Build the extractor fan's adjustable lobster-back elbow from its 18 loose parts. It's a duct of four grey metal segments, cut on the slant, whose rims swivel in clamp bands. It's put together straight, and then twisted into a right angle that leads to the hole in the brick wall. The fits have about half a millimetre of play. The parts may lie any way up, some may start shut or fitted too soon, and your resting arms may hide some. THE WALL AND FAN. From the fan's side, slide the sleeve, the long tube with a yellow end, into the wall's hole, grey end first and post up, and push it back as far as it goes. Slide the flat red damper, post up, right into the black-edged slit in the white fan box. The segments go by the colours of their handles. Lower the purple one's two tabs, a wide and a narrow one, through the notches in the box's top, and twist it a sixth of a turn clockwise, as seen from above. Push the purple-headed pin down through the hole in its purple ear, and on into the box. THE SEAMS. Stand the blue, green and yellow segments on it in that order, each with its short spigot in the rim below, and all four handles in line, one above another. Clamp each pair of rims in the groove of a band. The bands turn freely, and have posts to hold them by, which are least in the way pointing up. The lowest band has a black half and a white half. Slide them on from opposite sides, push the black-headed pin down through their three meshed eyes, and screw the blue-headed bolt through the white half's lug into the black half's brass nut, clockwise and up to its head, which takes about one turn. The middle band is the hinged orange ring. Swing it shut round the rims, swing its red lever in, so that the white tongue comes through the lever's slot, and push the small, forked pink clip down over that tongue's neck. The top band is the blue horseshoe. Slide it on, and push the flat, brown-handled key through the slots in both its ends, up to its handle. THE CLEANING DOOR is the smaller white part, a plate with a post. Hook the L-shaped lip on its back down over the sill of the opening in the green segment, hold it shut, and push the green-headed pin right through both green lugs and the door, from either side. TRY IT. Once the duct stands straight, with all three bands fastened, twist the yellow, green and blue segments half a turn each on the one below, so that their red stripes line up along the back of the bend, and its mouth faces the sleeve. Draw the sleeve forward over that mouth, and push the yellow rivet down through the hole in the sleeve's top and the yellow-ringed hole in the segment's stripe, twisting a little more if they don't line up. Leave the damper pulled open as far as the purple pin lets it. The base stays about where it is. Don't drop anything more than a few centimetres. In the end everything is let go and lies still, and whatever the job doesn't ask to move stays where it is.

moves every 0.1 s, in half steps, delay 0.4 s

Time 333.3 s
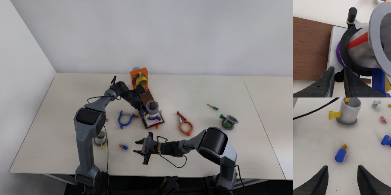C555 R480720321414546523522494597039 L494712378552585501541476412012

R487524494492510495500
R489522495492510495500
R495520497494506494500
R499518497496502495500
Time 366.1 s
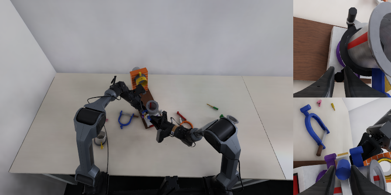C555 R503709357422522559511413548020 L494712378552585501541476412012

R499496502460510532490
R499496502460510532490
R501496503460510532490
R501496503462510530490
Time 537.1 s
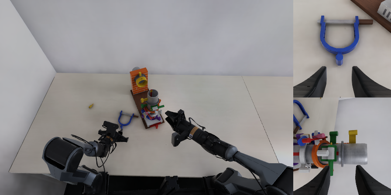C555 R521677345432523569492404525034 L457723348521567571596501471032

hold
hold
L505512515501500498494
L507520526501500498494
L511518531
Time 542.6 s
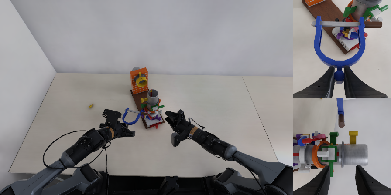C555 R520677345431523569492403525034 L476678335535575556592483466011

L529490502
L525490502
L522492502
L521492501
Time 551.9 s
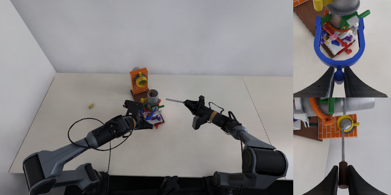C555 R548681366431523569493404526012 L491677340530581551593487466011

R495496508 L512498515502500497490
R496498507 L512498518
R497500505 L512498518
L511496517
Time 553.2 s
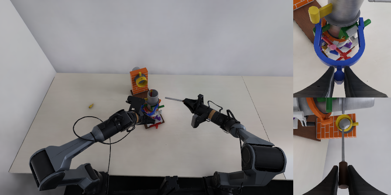C555 R547681368431522569493403525012 L494678346531580551593486466012

hold
hold
L502500501
L503500502
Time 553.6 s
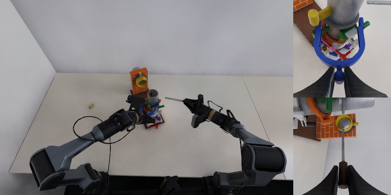C555 R547681368431522569493403525012 L494678346531580551593485466012

L505500503
L505500503
L505500508
L505502508
L505502510
L505504510
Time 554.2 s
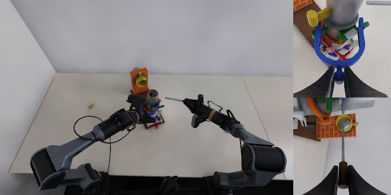C555 R547681368431522569493403525012 L495678347531580551593485466012

L504502512
L504502512
L505502510
L503502509
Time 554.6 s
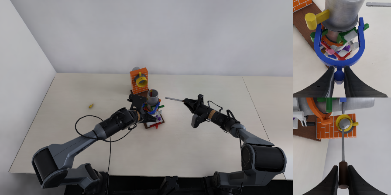C555 R547681368431522569493403525012 L496678349531580551593485466012

L504502512
L507502514
L506502513
L506502513
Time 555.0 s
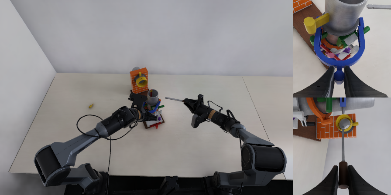C555 R547681368431522569493403525012 L496679350531580551593485466012

L506504513
L505504510
L505504510
L506504513
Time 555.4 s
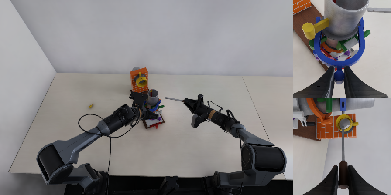C555 R547681368431522569493403525012 L497679352531580551593485466012

L505504510
L505506510
L506504513
L505504510
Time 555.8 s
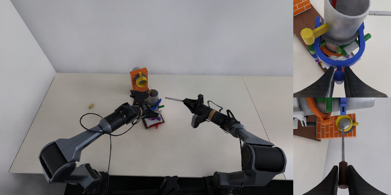C555 R547681368431522569493403525012 L498679355531580551593485466012

L505506510
L507506512
L505504510
L505506510
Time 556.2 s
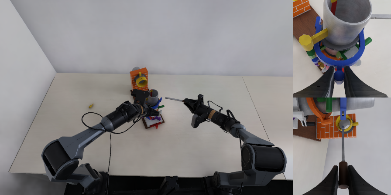C555 R547681368431522569493403525012 L499680357532580551593485466012

L507506512
L505506510
L505506508
L505504508
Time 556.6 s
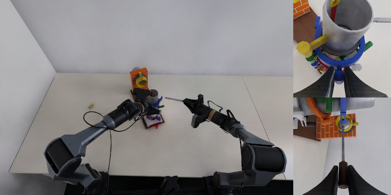C555 R547681368431522569493403525012 L500680359531580551593485466012

L505504508
L505506508
L502504504
L502504501
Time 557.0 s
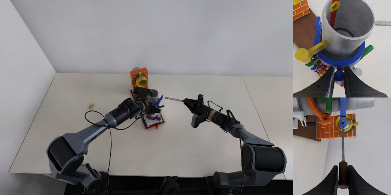C555 R547681368431522569493403525012 L501681361532580552593485466012

L502504501
L502504501
hold
hold
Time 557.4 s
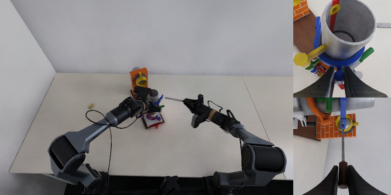C555 R547681368431522569493403525012 L501681362532580551593485466012

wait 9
L500500500
hold
hold
hold
R498498503
R494498506
R490500508
R488502507
R494504506
R500504504
R502504504
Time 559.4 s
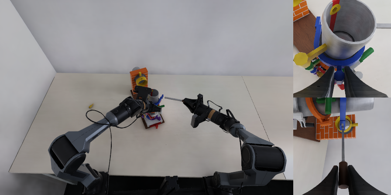C555 R546681368430522568493403524012 L501681362532580551593485466012

R502502504
hold
hold
hold
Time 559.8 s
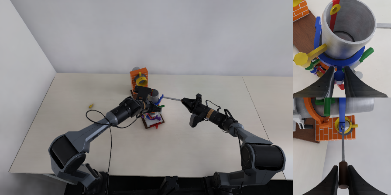C555 R545681368430522568493403524012 L501681362532580551593485466012

hold
hold
hold
R496502500
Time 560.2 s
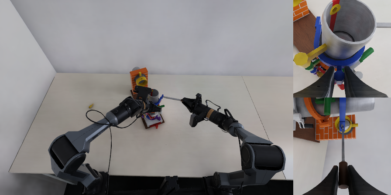C555 R545681369431522569493403524012 L501681362532580551593485466012

R492502502
R491502503
R491502503
R488502504
R486504507
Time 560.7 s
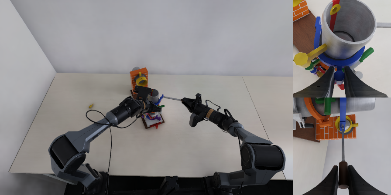C555 R544681369431522569493403525012 L501681362532580551593485466012

R484504506
R490502505
R490502505
R487502506
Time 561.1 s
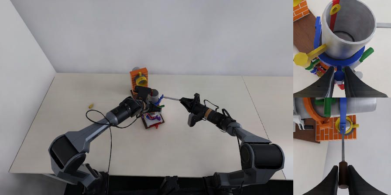C555 R542682370431523569493403525012 L501681362532580551593485466012

R484502506
R484502506
R484502506
R484504506
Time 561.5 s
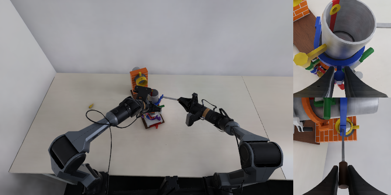C555 R540682371431523569493403525012 L501681362532580551593485466012

R490502505
R490502505
R488502504
R485504505
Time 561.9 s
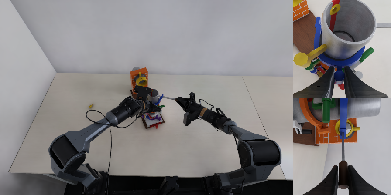C555 R537683372431523569493403525012 L501681362532580551593485466012

R484504506
R484504506
R484504506
R490502505
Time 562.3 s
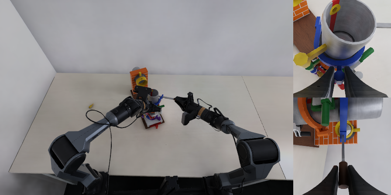C555 R535683372431523569493403525012 L501681362532580551593485466012

R490504505
R488504504
R485504505
R484504506
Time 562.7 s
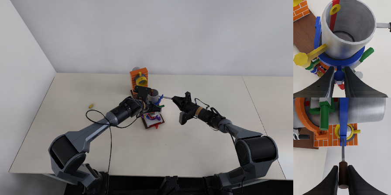C555 R533684373431523569493403525012 L501681362532580551593485466012

R484504506
R484504506
R484504506
R484504506
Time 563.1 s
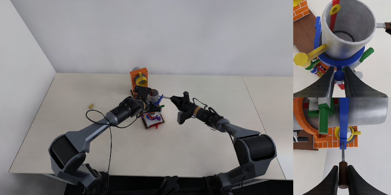C555 R531684374431523569493403525012 L501681362532580551593485466012

R484504506
R490504505
R491504503
R491504503
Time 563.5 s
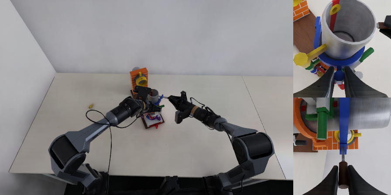C555 R528684375431523569493403525012 L501681362532580551593485466012

R491504503
R491504503
R488504504
R487506506
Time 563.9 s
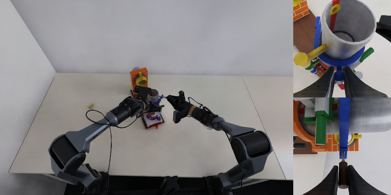C555 R526685376431523569493403525012 L501681362532580551593485466012

R490504505
R485506505
R485506505
R489506502
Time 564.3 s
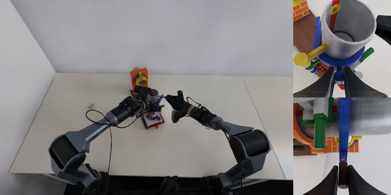C555 R524685377431522569493403525012 L501681362531580551593485466012

R494504501
R497504501
R500504500
hold
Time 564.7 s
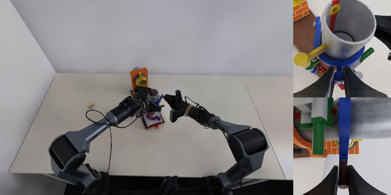C555 R522685377431522569493403525012 L501681362532580551593485466012

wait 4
R500502500499500497516 L500500500500500500514
R500502500499500497516 L500500500500500500512
R500502500499500497513 L500500500500500500509
L498496499
R497496498 L498494499
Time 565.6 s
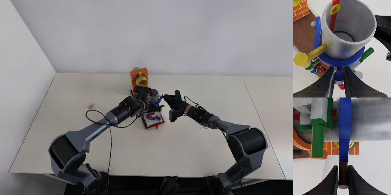C555 R522686378431523569492403525020 L501681362531580551593485466018

R497496498 L498494499
R498496499 L498494499
R498496499 L498496499
L498496499
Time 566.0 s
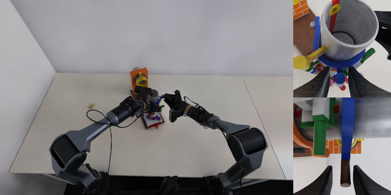C555 R522686378432524569491404525027 L501682362531580551593485466023

hold
hold
hold
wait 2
R519492481497500505500 L483478489500504500500
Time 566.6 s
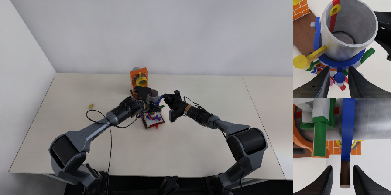C555 R522686378432524569491404525027 L501681362531580551593485466023

R537486462495500508500 L466456475501508503500
R535488465493500507500 L469462478501508503500
R522494474482498517505 L453478491501520506500
R511494483474498526505 L439490506502532508500
R505496484465498532506 L433490511509542508500
R503496488464498534500 L440488511516544505500
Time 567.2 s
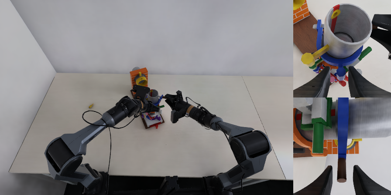C555 R525684374430523568494404527028 L497675360534579551591486461023

R502496489461498534506 L459496509519546503500
R501494491462496533500 L473504509522546500500
R501496491460496532506 L492524509521546497505
R502500489457498529500 L504538512521544497505
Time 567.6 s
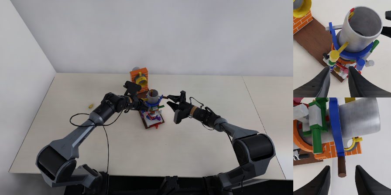C555 R526683371426524563506409541034 L488673362541578548583490445023

R504506491457498527505 L514554511519538496507
R504508493461498523500 L517562511514532497505
R506508494469498518500 L516558508509524497500
R507508493465500518500 L510536507504514498500
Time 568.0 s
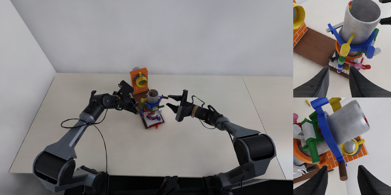C555 R525681369421523556521424561042 L485677363555571544564498423028

R508510491461500520500 L507518504501506498500
R508510491455500521507 L503508502
R508512488453500522507 L502506501
R510514488451500521507 L503508499
